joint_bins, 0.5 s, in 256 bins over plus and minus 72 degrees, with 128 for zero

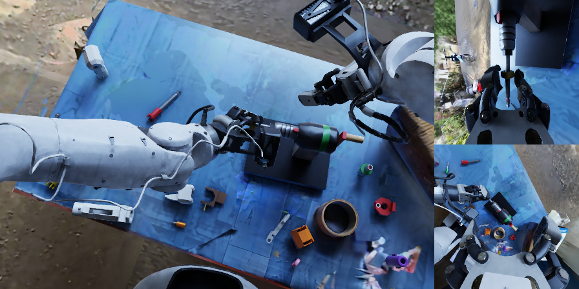R joints 42 -51 -18 -85 17 -3 68, 535 -148 360, 41 28 -87, 72 -69 11, 119. L joints -28 -76 47 -97 28 16 -11, 517 -41 149, 57 -55 -60, -72 1 -69, 28. Camera 232 -15 857, 30 5 -95, 17 -98 0

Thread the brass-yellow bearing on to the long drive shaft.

128 128 128 128 128 128 128 255 130 126 124 130 129 127 124 0
